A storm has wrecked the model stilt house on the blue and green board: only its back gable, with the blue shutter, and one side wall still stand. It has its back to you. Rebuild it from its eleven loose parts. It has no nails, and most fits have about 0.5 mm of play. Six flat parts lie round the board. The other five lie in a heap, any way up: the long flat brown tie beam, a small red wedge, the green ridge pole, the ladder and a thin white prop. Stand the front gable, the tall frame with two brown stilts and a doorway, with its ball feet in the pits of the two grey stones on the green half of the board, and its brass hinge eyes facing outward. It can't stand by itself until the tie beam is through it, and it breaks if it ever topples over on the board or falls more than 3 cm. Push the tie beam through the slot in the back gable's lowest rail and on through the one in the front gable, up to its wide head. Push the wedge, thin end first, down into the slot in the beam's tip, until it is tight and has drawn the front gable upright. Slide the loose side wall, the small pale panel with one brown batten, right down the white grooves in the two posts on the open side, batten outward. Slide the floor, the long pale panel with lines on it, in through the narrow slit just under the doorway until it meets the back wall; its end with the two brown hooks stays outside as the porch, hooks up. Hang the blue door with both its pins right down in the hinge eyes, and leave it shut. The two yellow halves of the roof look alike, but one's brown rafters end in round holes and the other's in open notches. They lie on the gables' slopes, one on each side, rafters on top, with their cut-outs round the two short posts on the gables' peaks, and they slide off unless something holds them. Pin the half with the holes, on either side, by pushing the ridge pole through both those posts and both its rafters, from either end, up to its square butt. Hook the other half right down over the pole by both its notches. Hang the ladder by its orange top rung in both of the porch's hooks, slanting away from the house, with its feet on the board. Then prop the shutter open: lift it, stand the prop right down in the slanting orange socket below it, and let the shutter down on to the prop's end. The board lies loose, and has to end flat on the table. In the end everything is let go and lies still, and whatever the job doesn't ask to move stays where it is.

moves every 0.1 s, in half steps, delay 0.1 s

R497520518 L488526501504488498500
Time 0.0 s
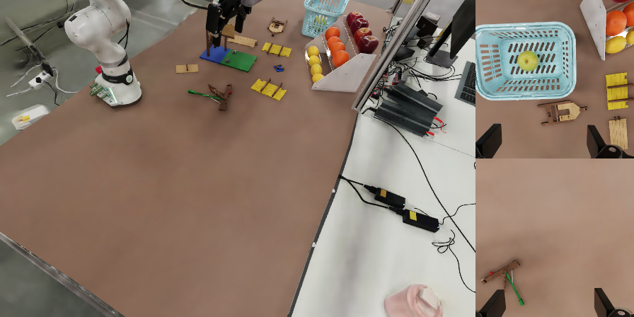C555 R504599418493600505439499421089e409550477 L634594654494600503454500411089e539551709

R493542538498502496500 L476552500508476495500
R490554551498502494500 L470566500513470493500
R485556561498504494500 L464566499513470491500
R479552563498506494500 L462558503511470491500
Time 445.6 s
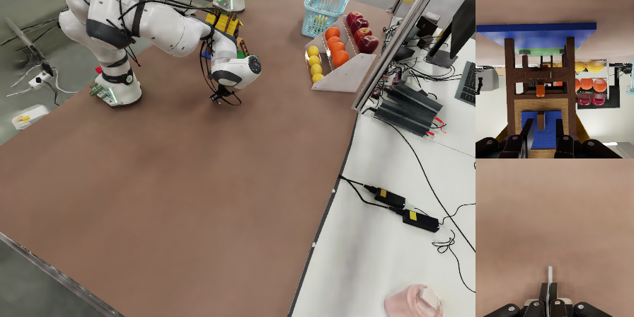C555 R489715491456581538565500576004e429586432 L469687599592511462539496592027e433619727

R500504502 L499494482494506502500
R500504502 L499494484494506502500
R500504502 L501494484494506502500
R500504502 L501494488494504500500
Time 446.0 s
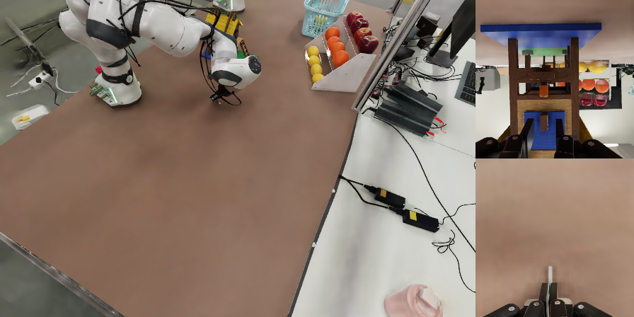C555 R489715491456581538565500576004e429586432 L469687598591511460540498592027e433620727

L502494494
R500504502
R500504502
R500504502 L498498504
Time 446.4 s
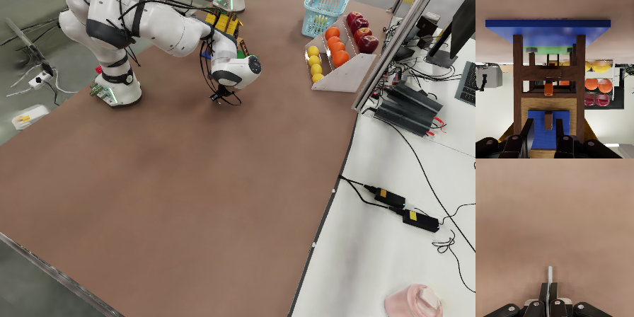C555 R489715491456581538565500576004e429586432 L469686597591510459541499591027e433621727

hold
R500504502
hold
hold
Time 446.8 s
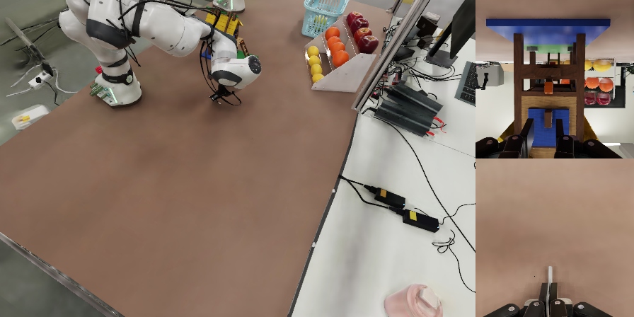C555 R489715491456581538565499576004e429586432 L469686597591510459542499591027e433621728

hold
L512504495
L525506488
L537508483
L542508479
L533508482
L527506484
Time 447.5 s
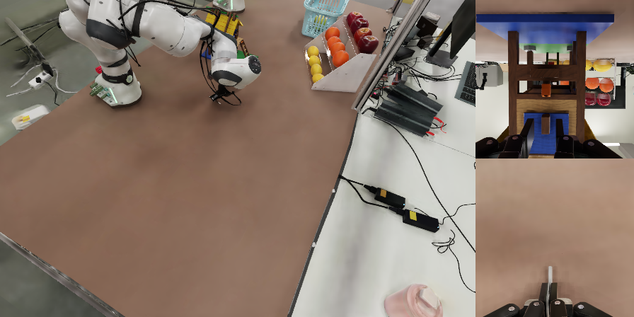C555 R489715491456581538565499576004e429586432 L475686595591510459541499591027e433621727

L521506488e501490484
L517506487e501488484
L517506489
L513508493
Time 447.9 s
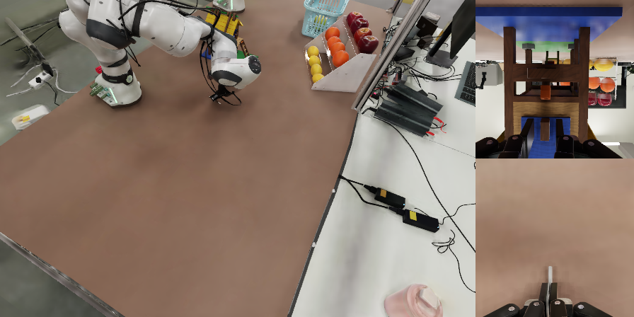C555 R489715491456581538565499576004e429586432 L477686593591509459541500591027e433622726

L510510495
L510510495
L510510495
L513510493
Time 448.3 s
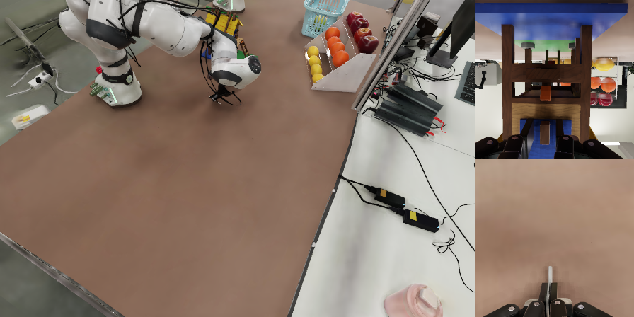C555 R489715491456581538565499576004e429586432 L479686593591509459541500591027e433622725

L508510495
L506508496
L502508498
L500508498
